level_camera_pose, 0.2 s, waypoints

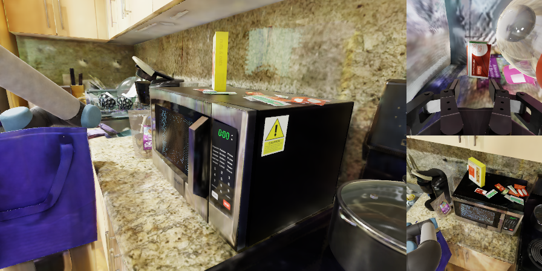R -518 420 727, 8 95 29, -85 22 -47, 44. Camera 349, 1 28 96, 100 -3 0
R371605432508595529415522453044

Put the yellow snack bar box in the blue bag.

R371595431508595529415522453064
